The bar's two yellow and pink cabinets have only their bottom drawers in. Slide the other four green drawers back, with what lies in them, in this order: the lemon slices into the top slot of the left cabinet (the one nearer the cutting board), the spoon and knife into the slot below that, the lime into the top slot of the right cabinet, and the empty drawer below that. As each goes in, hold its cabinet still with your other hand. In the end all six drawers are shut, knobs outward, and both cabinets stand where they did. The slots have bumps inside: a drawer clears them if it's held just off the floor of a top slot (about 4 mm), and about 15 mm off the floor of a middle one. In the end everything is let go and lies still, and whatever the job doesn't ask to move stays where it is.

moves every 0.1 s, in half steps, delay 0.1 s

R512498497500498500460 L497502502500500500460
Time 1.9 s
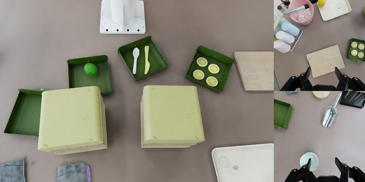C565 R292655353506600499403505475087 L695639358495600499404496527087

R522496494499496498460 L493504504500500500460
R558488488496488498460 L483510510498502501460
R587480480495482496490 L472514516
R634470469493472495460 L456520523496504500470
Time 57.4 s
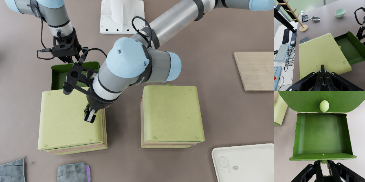C565 R440673356503598478401500485025 L466643296455589493516516597000

R517502393 L501504502
R515506399 L501504502
R514514404 L501504502
R514518409 L501504502
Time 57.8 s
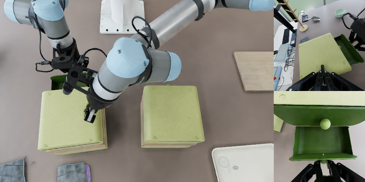C565 R442674344503598478401500485025 L466643296455589493516516597000

R512518421 L501504502
R511518431 L501504502
R508512447500500500519 L501504502
R507508457500500500519 L501504502
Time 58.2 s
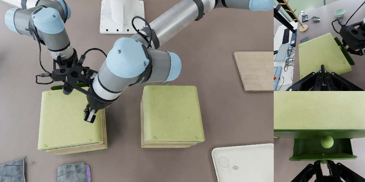C565 R443676334503598478401500485025 L466643296455589493516516597000

R506504462499500498520 L501504502
R506502466497500499519 L501504502
R505504469487500498512 L501504502
R505504472477500497500 L501504502
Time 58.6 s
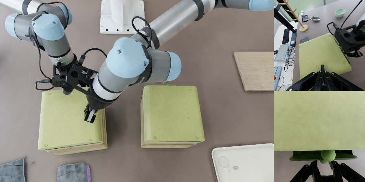C565 R444677329503597478401500485044 L466643296455589493516516597000

R504504470466500494500 L501504502
R503508473458500494500 L501504502
R505506472452500493500 L501504502
R505506472449500492500 L501504502
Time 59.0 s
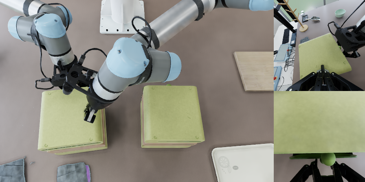C565 R444677325505594466401500485044 L466643296455589493516516597000

R506504474454500492500 L501504502
R505502476459500493500 L501504502
R504502479472500495500 L501504502
R501504481482500497500 L501504502
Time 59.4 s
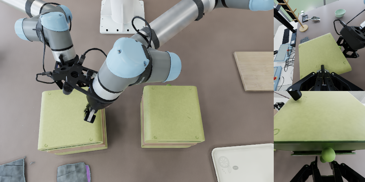C565 R445678322508585448401500485044 L466643296455589493516516597000

R500504488490500499500 L501504502
R500504493 L501504502
R500502496 L501500502
L501496502
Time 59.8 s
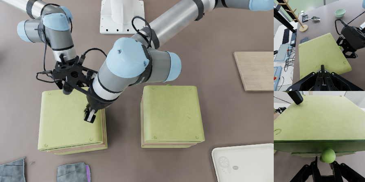C565 R445678320509582444401500485044 L466643296455589493516516597000

L501496502
L501496502
L501496502
hold
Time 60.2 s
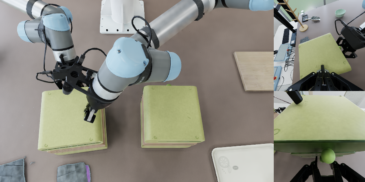C565 R445678320508582443401499485044 L466643296456589493516516597000

hold
hold
hold
hold
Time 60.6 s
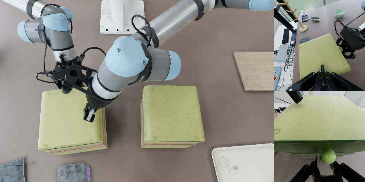C565 R445678320508582443401499485044 L465643296455589493516516597000

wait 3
R497498515500500500540 L503490498500500500540
R495498528500500500540 L504482500500500500540
R489488569500502500540 L516460504500500500540
R482478605500502500540 L527440510500500500540
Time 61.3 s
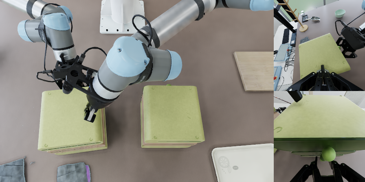C565 R445678321508582443401499485052 L466642296456589493516516597007

R478466635500502500528 L552426523500500500540
R475454653500500500513 L574416536500500500540
R477456633 L585418543500500500540
R481462610 L589420546500500500540
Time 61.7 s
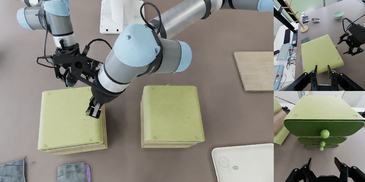C565 R443675336508582443401499485086 L471634298456589493516516597046

R486472572 L574436540500500500536
R491482544 L558450533500500500522
R494490522 L538468522501500502509
R497494511 L522480515501500502507
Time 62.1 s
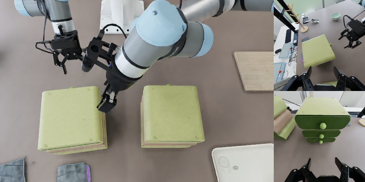C565 R442671346508582443401500485088 L481626303456589493516516597083

R498498504 L511490507
R498498501 L505494504
L502498503
L501498502
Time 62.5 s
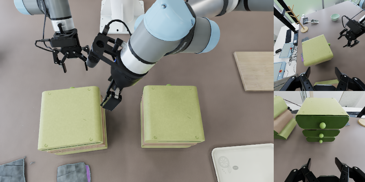C565 R441670347508582443401499485088 L483624304455589493516516597087

hold
hold
hold
hold
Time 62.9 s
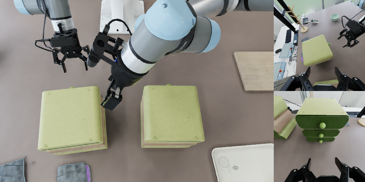C565 R441670347508582443401499485088 L483624304455589493516515598087

hold
hold
hold
hold
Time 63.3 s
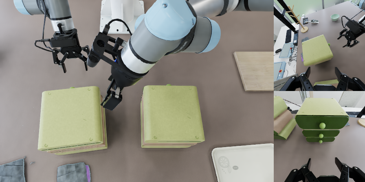C565 R441670347508582443401499485088 L483624305455589493516515598087

hold
hold
hold
hold
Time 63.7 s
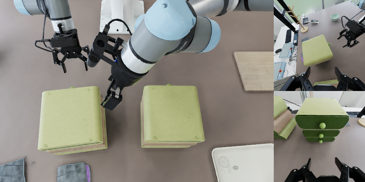C565 R441670347508582443401499485088 L483624305455589493516515598087

done
